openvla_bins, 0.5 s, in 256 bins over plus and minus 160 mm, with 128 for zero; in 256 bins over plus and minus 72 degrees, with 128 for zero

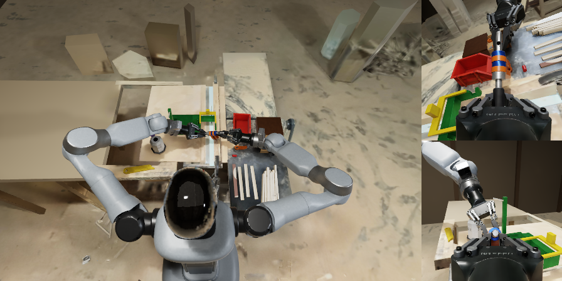R 42 -38 1214, -95 -18 25, 29 -82 49, 14. L -32 -35 1269, 77 14 62, -6 99 -15, 21. Camera 1215, 2 -51 -86

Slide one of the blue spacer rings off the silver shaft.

128 127 128 128 128 128 95 128 128 128 128 128 128 0
